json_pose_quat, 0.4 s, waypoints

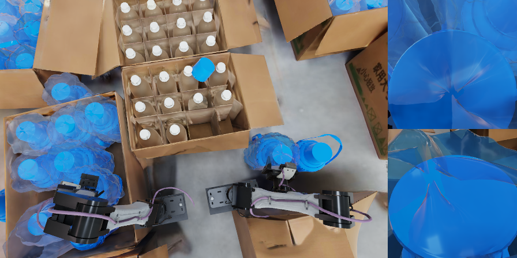R 96 -398 386, 89 -31 -34, -34 -94 -3, 89. L 125 462 410, 18 43 -88, 93 -37 0, 89. Camera 83 -5 1397, 22 -4 -97, -18 -98 0
{"right": {"position": [0.096, -0.398, 0.386], "rotation": [0.087, 0.803, -0.153, 0.570], "gripper": 0.089}, "left": {"position": [0.125, 0.462, 0.410], "rotation": [0.133, -0.804, -0.545, -0.200], "gripper": 0.089}}

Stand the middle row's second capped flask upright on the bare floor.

{"right": {"position": [0.096, -0.397, 0.386], "rotation": [0.084, 0.805, -0.150, 0.568], "gripper": 0.048}, "left": {"position": [0.128, 0.468, 0.413], "rotation": [0.140, -0.802, -0.541, -0.209], "gripper": 0.090}}
